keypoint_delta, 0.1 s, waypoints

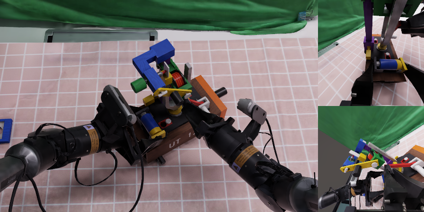R 63 708 393, -65 12 75, 47 84 26, 15. L -29 769 390, 73 51 45, 52 0 -85, 71. Camera 861, 0 87 49, 100 0 0

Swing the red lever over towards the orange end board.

R509493500521492517507490507 L500500500496500506504500494
